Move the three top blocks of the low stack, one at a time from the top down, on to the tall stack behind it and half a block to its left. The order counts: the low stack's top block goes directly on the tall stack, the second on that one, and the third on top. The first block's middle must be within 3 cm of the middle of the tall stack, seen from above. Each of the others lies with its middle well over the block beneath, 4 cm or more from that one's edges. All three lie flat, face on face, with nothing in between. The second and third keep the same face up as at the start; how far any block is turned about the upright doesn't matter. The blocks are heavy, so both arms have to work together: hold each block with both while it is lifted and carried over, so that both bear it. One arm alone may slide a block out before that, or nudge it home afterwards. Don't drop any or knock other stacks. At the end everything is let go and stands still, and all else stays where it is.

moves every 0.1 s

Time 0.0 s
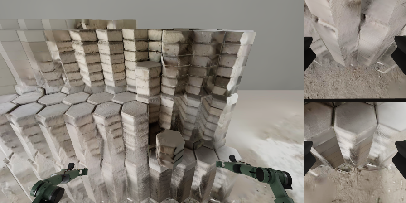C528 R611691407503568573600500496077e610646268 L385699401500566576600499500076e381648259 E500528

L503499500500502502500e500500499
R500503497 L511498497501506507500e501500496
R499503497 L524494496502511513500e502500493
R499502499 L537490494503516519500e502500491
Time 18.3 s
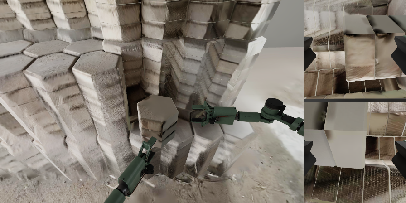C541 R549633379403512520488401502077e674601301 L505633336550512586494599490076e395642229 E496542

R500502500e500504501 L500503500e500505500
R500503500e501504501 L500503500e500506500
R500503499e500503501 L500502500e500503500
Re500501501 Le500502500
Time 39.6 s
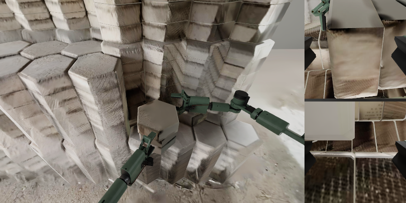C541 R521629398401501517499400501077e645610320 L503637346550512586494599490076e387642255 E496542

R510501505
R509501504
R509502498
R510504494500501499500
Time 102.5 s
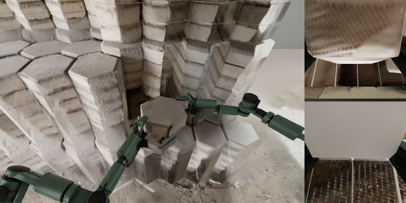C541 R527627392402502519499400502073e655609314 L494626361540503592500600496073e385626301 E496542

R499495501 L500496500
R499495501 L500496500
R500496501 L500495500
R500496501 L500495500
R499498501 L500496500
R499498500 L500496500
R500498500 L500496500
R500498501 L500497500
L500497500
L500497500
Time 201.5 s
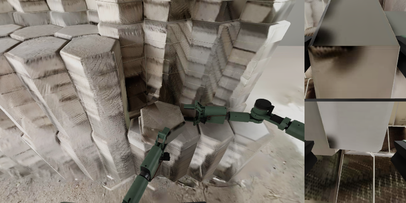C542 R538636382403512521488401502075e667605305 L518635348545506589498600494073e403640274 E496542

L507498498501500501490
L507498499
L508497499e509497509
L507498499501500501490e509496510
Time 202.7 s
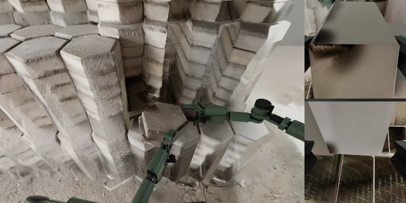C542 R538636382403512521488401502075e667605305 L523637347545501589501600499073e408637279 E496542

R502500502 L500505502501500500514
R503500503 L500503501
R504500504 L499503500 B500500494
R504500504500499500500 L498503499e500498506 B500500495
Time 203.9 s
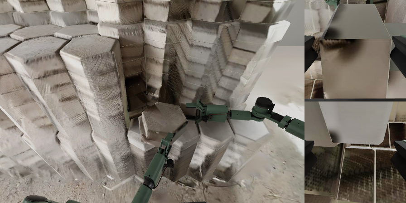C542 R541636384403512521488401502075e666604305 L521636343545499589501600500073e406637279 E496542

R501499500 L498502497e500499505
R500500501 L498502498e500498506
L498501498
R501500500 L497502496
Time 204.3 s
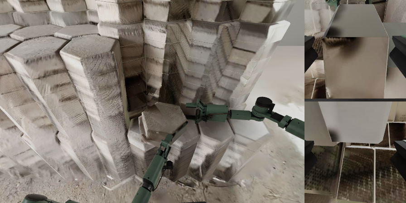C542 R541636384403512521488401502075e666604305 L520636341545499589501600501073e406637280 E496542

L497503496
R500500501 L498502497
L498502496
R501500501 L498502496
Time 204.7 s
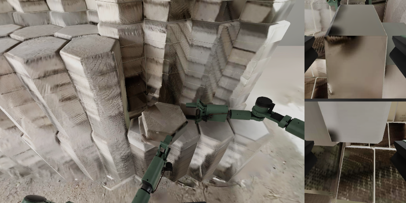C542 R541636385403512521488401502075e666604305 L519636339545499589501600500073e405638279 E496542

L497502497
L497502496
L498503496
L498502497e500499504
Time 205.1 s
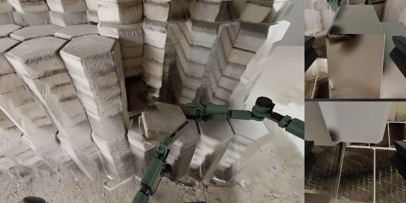C542 R541636385403512521488401502075e666604305 L518636338545499589501600500073e404638278 E496542

L498502499e500498505
L499502500
L500502500
L500502500
L499502500
L499502500
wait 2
R500501500499499500500 L494501500
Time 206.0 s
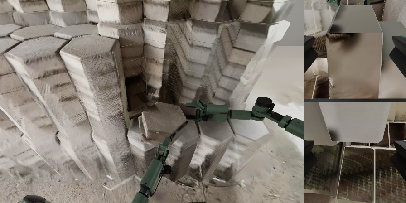C542 R541636385403512521488401502075e666604306 L518637337545499589500600501073e404638279 E496542

R500500500 L488500499499499501500
L486500499498499501500
L486500499498499501500
L486500500498498501500
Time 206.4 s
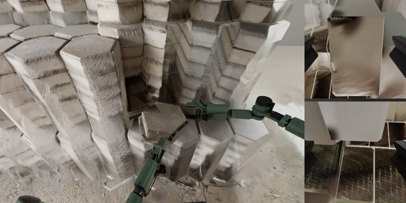C542 R541636385403512521488401502075e666604306 L512636337544502590499600498073e400638279 E496542

R500500499 L486500499
L486500500498499501500
L486500502
L486500503498499501500
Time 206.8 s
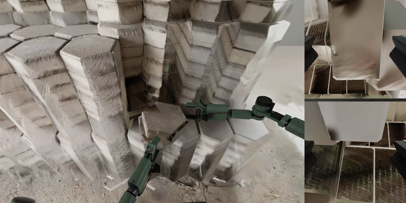C542 R541636385403512521488401502075e666604306 L506635337543505590498600496073e395638278 E496542

L487501503
L489500502498499500500
L489501502
L491501501
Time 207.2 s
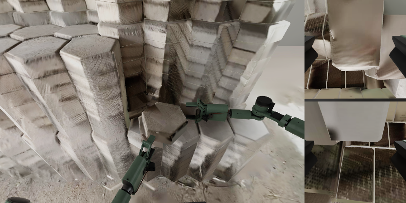C542 R541636385403512521488401502075e666604306 L501635338541507591498600493073e391638278 E496542

L492500502499499501500
L493500503
L494500503
L494500503499500501500
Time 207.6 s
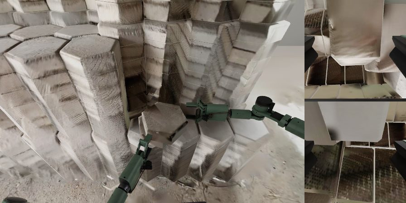C542 R541636385403512521488401502075e666604306 L498635340540508591497600492073e389638278 E496542

L494500502
L495500502
L496501502499499500500
L496501501
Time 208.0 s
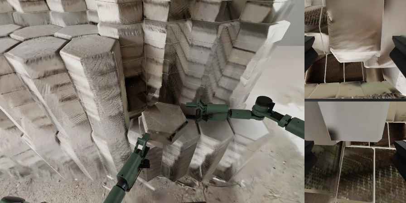C542 R541636385403512521488401502075e666604306 L496635341540510591496600491073e387638278 E496542

L496500501
L496500502
L496500502
L496500502499499501500
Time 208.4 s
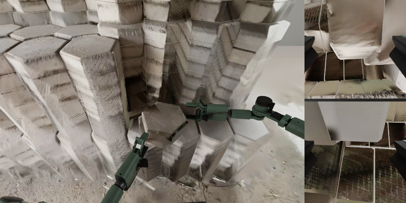C542 R541636385403512521488401502075e666604306 L494635341539510591496599491073e386638278 E496542

L496500501
L496500501
L496501502
L496501502
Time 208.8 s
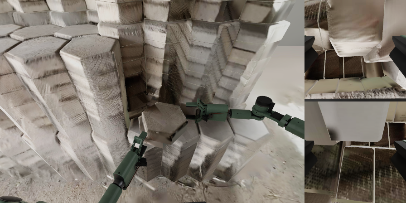C542 R541636385403512521488401502075e666604306 L493635342539511592495599490073e385637278 E496542

L497500501
hold
hold
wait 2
R494499501500500498500 L502501505498500501500
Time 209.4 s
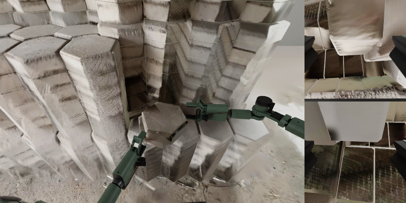C542 R541636385403513520488401503075e666604306 L492635343538512592495599489073e385637279 E496542

R488499502500500496500 L504501511496500501500
R487499503500500497500 L504500512496500501500
R488499502500500497500 L504499511
R493499501 L503499506
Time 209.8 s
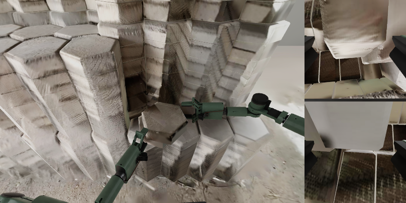C542 R535635385403517520483401503075e665601310 L494635347538516591494599485073e387637281 E496542

R493499501 L502500505498500500500
R492501502500500498500 L503501508
R491500502 L503500508498500501500
R492500501500500498500 L503500507
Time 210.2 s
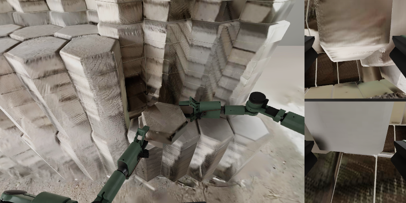C542 R533635386404520520481402504075e664600312 L495636350538520590492598482073e388636283 E496542

R493501501 L503500507498500500500
R496500501 L501500504
R498502501 L501503502
R498505501500500499500 L501505502
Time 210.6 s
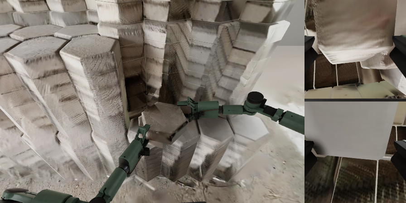C542 R531636386404521520480402504075e663600314 L496636352538521590492598480073e389636284 E496542

R498505500 L500505502
R498504500 L500504501
R499504501 L501504501
R499505500 L500505501
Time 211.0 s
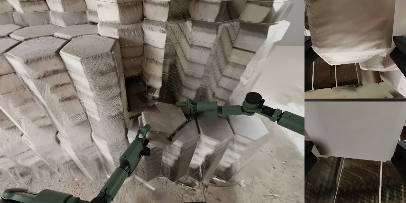C542 R530637386404521520479402504075e662601314 L496637352538520590493598481074e388636284 E496542

R499504500500500501500 L500504500
R498502501501500505500 L501502501505500499500
R497502501502500509500 L501501503509500497500
R497502499500500506500 L500502502506500498500
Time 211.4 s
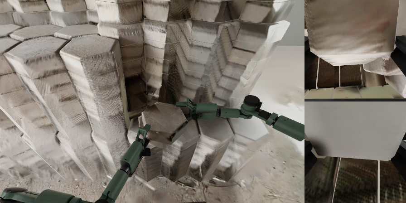C542 R529637387403512520488401501076e659607311 L496637353539512591496599489075e388635284 E496542

R497501499500500506500 L501501502505500498500
R497500501502500508500 L501500503508500497500
R496500500501500509500 L501499503508500498500
R497500499500500505485 L501498502505500499485
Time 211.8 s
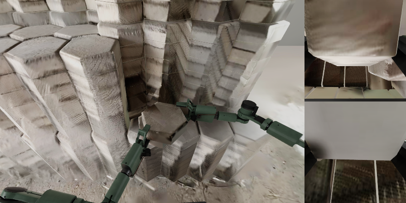C542 R528636388402502521498400499074e654613309 L497637354539501592500600498074e387635285 E496542

R498498499499500502485 L500497501502500500485
R500499500501500501489 L500499500501500500488
R500501500501500500489 L500500500500500500488
R500500500500500500489 L500501500500500500488
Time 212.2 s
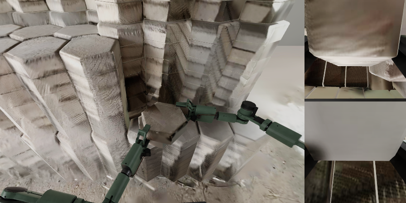C542 R528636387402501521499400500073e653614308 L497637354539500592501600499073e387635285 E496542

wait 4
R500495500 L500495501
R499489500 L500490500
R500488500 L500488500
R500486499 L500487500
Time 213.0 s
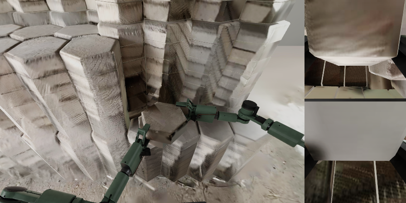C542 R528636387402503521498400503073e655613308 L497636354539503592502600496073e387635285 E496542

R500484500 L500485500
R500487501 L500489500502500503490
R499486501 L500488500502500502490
R499483501 L500484501
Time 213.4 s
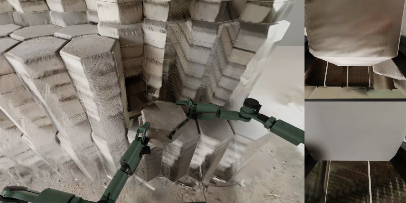C542 R528632387402503521497400503073e657611309 L497632354539503592502600495073e387635286 E496542

R500480501 L500482501502500503490
R500480501 L500482500
R499481501 L500483500
R499487501 L500488500
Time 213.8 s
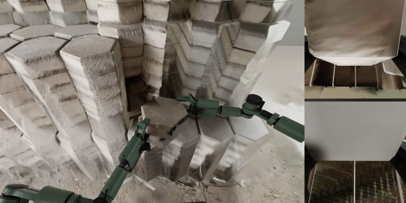C542 R528626387402503521498400503073e659608310 L497626354539503592502600496073e388634287 E496542

R500492501 L500494500
R500495500 L500497500
R499495500 L500496500
R499494501 L500496500
R499495501 L500497500
R499495501
R500495500
R500495500
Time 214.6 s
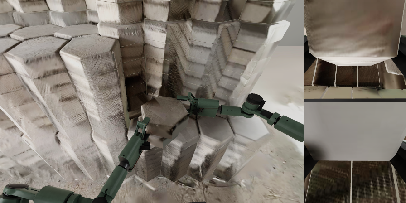C542 R528625387402503521498400503073e659607310 L497625354539503592501600496073e388634287 E496542

R499497501
R499497501
R500497500
R500497500
R500497501
R500497501
R499497500
R499497500
R500498501
hold
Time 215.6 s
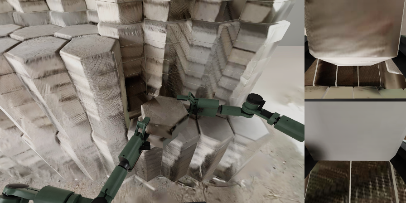C542 R528625387402502521498400502073e659607310 L497625354539503592500600497073e388634287 E496542

R500498500
R500491500e501493500 L500493500e501493500
R500484500e500486500 L500486500e501486499
R500480500e500482500 L500482500e501482499
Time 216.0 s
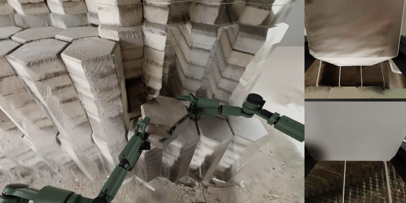C541 R529618386402502521498400502073e660601309 L497618353539503592500600497073e389628286 E496542

R500481500e500482500 L500482500e501482500
R500481501e500482500 L500483500e501482500
R500480501e500482500 L500483500e501482500
R500481500e500482500 L501482500e501482500
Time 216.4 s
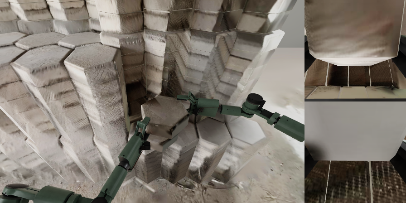C541 R529618390402502521498400502073e660601313 L497619357539503592500600497073e389628290 E496542

R500481500e500481500 L500482500e501482500
R500481501e500481500 L500482500e500482500
R500481501e500482500 L500482500e501482500
R500480500e500482499 L500483500e500482500
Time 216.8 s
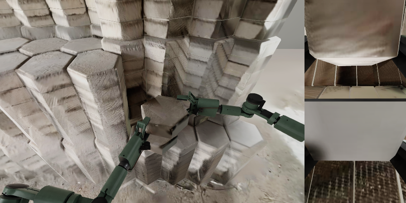C541 R525625388403502523498400502073e654608309 L493625356541503591499600497073e383635291 E496542

R500481500e501482499 L500483500e501482500
R500481500e501482500 L500482500e501482500
R500481500e500482500 L500482500e501482500
R500481501e500481500 L500482500e501482500
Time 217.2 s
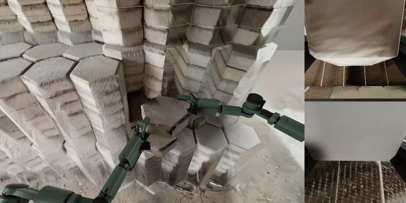C541 R527623388402502521498400502073e658606310 L495623355539503592499600497073e386633288 E496542

R500481500e500481500 L500482500e501482500
R500481500e500482499 L500482500e501482500
R500480501e500482500 L500483500e501482499
R500481500e500481500 L500482500e501482500
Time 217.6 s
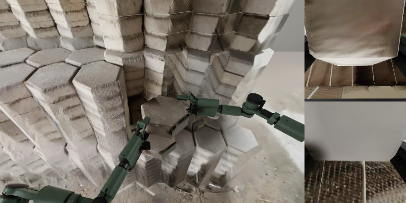C541 R529623389402502520498400502073e660606313 L497623356538503592500600497073e389633288 E496542

R500481500e500482499 L500482500e501481500
R500480500e500482500 L500482500e501482500
R500481500e500482500 L500482500e501482500
R500481501e500482500 L500482500e501482500
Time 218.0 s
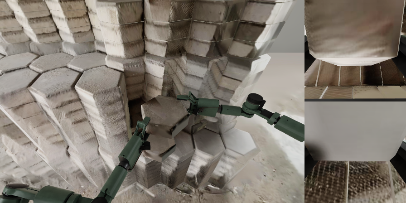C542 R527624385403502522498400502073e657607306 L495624353540503591499600497073e386633287 E496542

R500481500e500481500 L500482500e501482500
R500481500e500482500 L500483500e501482500
R500481501e500482500 L500482500e501482500
R500481501e500482500 L500482499e501482499
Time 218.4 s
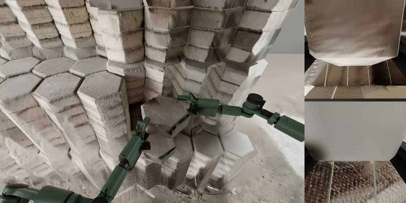C542 R524624386402502521498400502073e655607310 L492624354539503592499600497073e384634286 E496542

R500480500e500481500 L500482500e501482500
R500480500e500481500 L501482500e501481500
R500481500e500482500 L500482500e501482500
R500481501e500482500 L500482500e500482500
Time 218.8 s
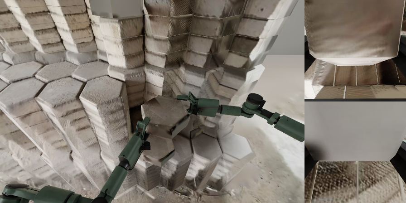C542 R529625390402502520498400502073e661607314 L498625357539503592499600497073e389634290 E496542

R500481501e500482500 L500482500e501482500
R500481500e500482500 L500482500e500482500
R500480500e500482500 L500482500e501482500
R500480500e500482500 L500482500e500482500
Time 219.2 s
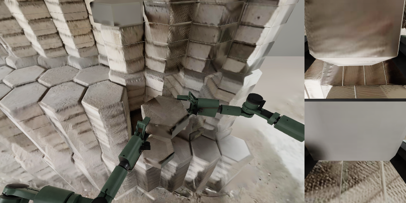C542 R528626384402502521498400502073e658609307 L496626352539503592499600497073e387636285 E496542

R500481501e500482500 L500482500e501482500
R500481501e500482500 L500482500e500482500
R500480500e500481500 L500482500e501482499
R500481500e500481500 L500482500e500482500
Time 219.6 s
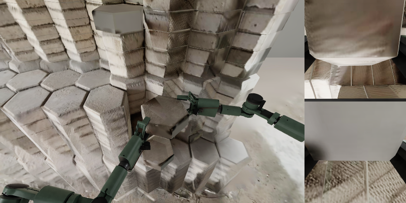C542 R529625387402502521498400502073e661608311 L498626355539503592499600497073e390635287 E496542

R500481501e500482500 L500482500e501482500
R500481500e500482500 L500482500e501482500
R499480500e500482500 L500482500e500482500
R500480501e500482500 L500482500e501482500
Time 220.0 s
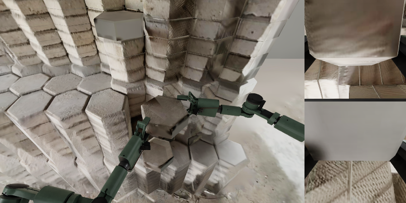C541 R529624393402502521498400502073e660607316 L498624360539503592499600497073e389634293 E496542

R500481501e500482500 L500482500e501482500
R500481501e500481500 L500482500e501482500
R500480500e500481499 L500482500e501481500
R500481500e500482499 L500482500e501482500
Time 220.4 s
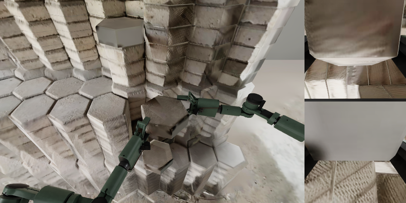C541 R522623391402502521498400502073e653606313 L491623358539503592499600497073e382633292 E496542

R500481500e500482500 L500482500e501482500
R500481501e500482500 L500482500e501482500
R500480501e500481500 L500482500e501482500
R500480500e500482500 L500482500e501482500
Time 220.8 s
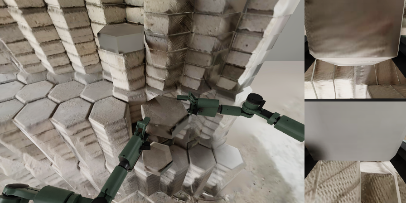C541 R528623389402502521498400502073e659606312 L496623356539503592499600497073e388633289 E496542

R500481500e500482499 L500482500e501482500
R500481501e500482500 L500482500e500482500
R500480500e500481500 L500482500e501482499
R500486500e500487500 L500487500e500487500
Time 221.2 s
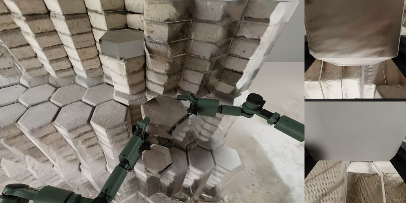C542 R526625387403502522498400502073e656609309 L494626356540503591499600497073e384636290 E496542

R500493501e500494500 L500494500e501494500
R500497501e500498500 Le500497499
R500498500e500498499 Le500498499
R500498500e500498499 Le500497499
R500497501e500498499 Le500497499
R500498501
R500498500
R500498500
hold
R500498500
R500498500
R500498501
R500498501
R500498500
R500498500
R500498500
hold
R500498501
R497495500501501500490 L495496501
R494493498 L490494502500502500490
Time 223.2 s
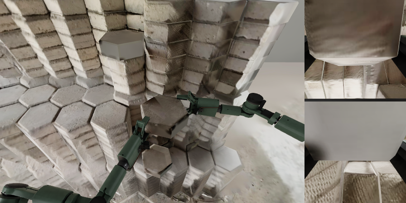C542 R528627383403502522498400501073e660611305 L496627351540503591499600497073e387638284 E496542

R493492497500502500490 L488493503500503500490
R493493497 L487494504
R493493498501502500490 L488494504500502500490
R492493497 L488494504500503499490
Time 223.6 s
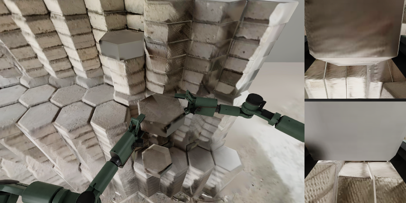C542 R525625382403502526498400501073e661610305 L492625352545503589499600498073e379635286 E496542

R495494498 L491495503
R496495498500501500490 L491496503
R493493497 L489494504499502499490
R492492497500502500490 L487493504
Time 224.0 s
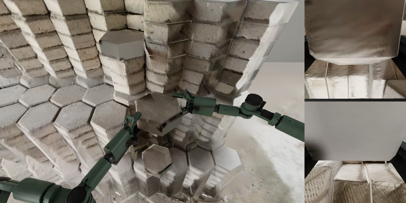C542 R523623381404502528498400502073e661609306 L488623353547503588499600498073e372633288 E496542

R492492497 L486493504499502499490e481494497
R493493496501501500490 L487494504e480494496
R493493496501502500490 L487494504499502499490
R495495498 L491496503
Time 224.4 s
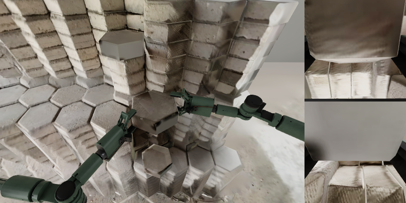C542 R520620380405502530498400501073e662608307 L483621354550503586498600498073e365630288 E496542

R494494498 L491496504499501498490
R493493497500501500490 L489494505499502498490
R492492497500502500490 L487493505e481493496
R492491497 L487493504499502498490e482493494
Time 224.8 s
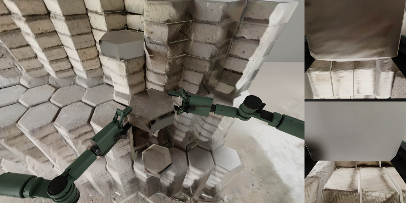C542 R517618379405502532498400501073e662605309 L479618356553503585497600498073e358627288 E496542

R492491497501501500490 L487494504499502498490
R492492497500502500490 L487494505499502499490
R494494498 L491496504
R494494498500501500490 L491495504499501498490
